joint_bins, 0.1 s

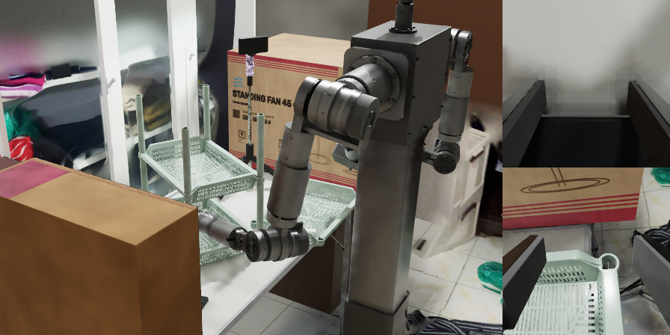R joints 92 -87 -102 -102 -46 98 94, 295 -479 166, 18 -73 -66, -98 -6 -20, 45. L joints -99 -85 119 -71 9 56 -43, 570 397 22, 44 7 -90, 17 -99 0, 41. Camera -547 1565 1097, 50 -77 -39, -84 -54 0

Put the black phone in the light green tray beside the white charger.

128 128 128 128 128 128 128 144 131 128 128 124 129 129 127 128
